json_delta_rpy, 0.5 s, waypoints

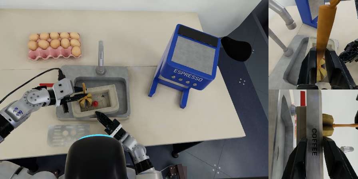R 269 6 96, 67 73 13, -15 -4 99, 21. L 305 50 221, 34 -87 -37, -94 -29 -17, 12. Camera 5 -4 858, 43 -17 -89, -7 -99 15

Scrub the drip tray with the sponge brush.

{"right": {"position": {"x": -0.9, "y": 0.6, "z": 2.0}, "rotation": {"roll": 0.5, "pitch": -0.6, "yaw": 0.5}, "grip": 0.00}, "left": {"position": {"x": -2.8, "y": -36.5, "z": 65.9}, "rotation": {"roll": 0.3, "pitch": -0.7, "yaw": 0.0}, "grip": 0.00}}
